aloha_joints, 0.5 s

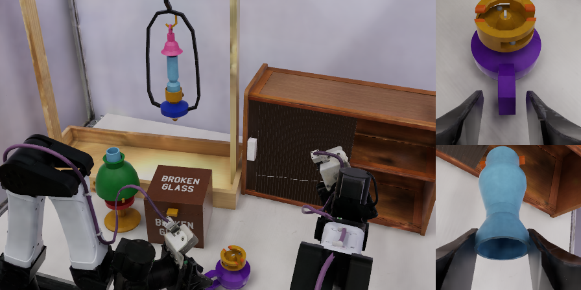R joints -2 55 26 11 -4 -31, 336 -319 173, 95 5 -32, 20 -86 46, 43. L joints -84 106 21 69 -42 -11, 149 -40 57, 75 -63 -22, -65 -76 0, 37. Camera -545 -301 884, 79 26 -55, 31 -95 0
[-1.458, 1.844, 0.365, 1.197, -0.733, -0.185, 0.43, -0.036, 0.963, 0.456, 0.186, -0.071, -0.534, 0.50]

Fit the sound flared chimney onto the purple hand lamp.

[-1.458, 1.844, 0.365, 1.197, -0.733, -0.185, 0.42, 0.191, 0.843, 0.631, -0.295, -0.018, -0.756, 0.25]
